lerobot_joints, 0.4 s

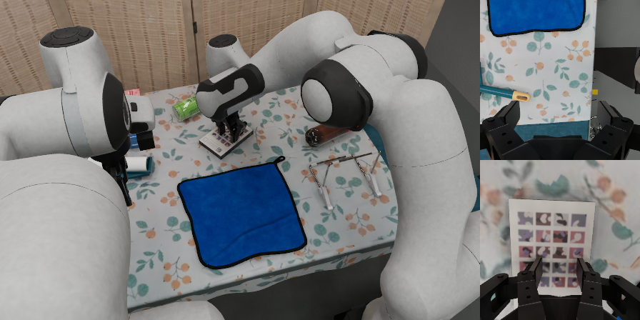R joints 14 41 5 -97 -5 137 34, 635 -37 31, -1 -1 -100, -84 -54 2, 40. L joints -1 -41 0 -153 0 111 45, 325 244 299, -3 -1 -100, -100 2 3, 85. Camera -182 154 954, 60 -17 -78, -27 -96 0
{"right_j1.pos": 14.5, "right_j2.pos": 40.9, "right_j3.pos": 4.8, "right_j4.pos": -97.4, "right_j5.pos": -5.2, "right_j6.pos": 137.4, "right_j7.pos": 34.3, "right_grip.pos": 47, "left_j1.pos": -1.0, "left_j2.pos": -40.6, "left_j3.pos": 0.2, "left_j4.pos": -153.3, "left_j5.pos": -0.5, "left_j6.pos": 111.3, "left_j7.pos": 45.4, "left_grip.pos": 100}

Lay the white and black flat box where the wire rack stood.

{"right_j1.pos": 16.6, "right_j2.pos": 42.6, "right_j3.pos": 5.0, "right_j4.pos": -96.6, "right_j5.pos": -5.1, "right_j6.pos": 138.2, "right_j7.pos": 36.5, "right_grip.pos": 48, "left_j1.pos": -1.0, "left_j2.pos": -40.6, "left_j3.pos": 0.2, "left_j4.pos": -153.3, "left_j5.pos": -0.5, "left_j6.pos": 111.3, "left_j7.pos": 45.4, "left_grip.pos": 100}
